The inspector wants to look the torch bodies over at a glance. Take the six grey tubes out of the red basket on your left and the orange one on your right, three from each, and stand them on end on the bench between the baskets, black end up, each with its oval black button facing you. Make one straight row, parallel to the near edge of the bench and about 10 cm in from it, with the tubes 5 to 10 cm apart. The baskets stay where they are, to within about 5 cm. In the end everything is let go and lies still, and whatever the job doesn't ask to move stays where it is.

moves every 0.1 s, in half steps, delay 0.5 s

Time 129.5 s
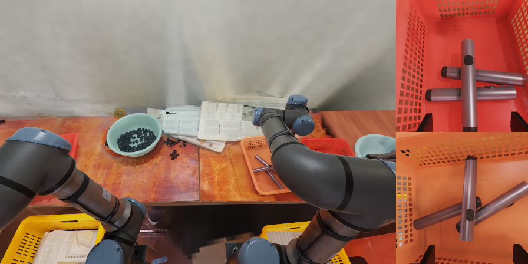C551 R598718383507596473491527596087 L309724365492586551599500515087

R475502492531492472500
R488500494520496484500
R495498497511498491500
R499498498506498495500
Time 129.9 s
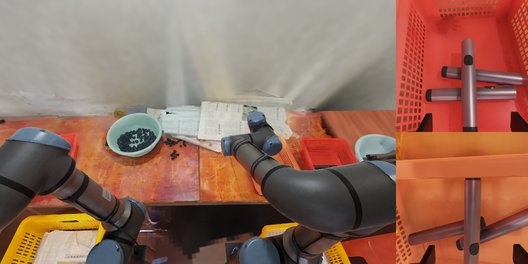C551 R588724378543590491493513599087 L309724365492586551599500515087

hold
hold
hold
hold
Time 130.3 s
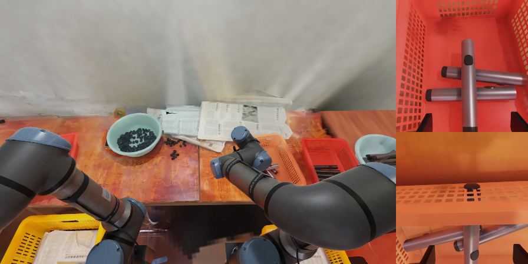C551 R585724377553585504491501600087 L309724365492586551599500515087

hold
hold
hold
R503500500495502504500
